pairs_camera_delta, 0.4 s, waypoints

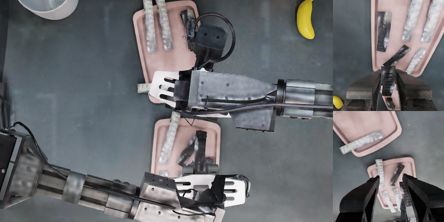R 51 -14 713, 4 5 100, 96 27 -5, 35. L 68 112 757, 8 -22 97, -100 4 9, 19. Camera 854, -3 -5 -100

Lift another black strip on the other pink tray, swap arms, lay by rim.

R: position x=+15 y=+58 z=+75 rotation rx=+0.5 ry=+0.7 rz=+19.8 grip=-1 | L: position x=+16 y=+62 z=+45 rotation rx=+0.2 ry=+2.5 rz=+2.5 grip=-5
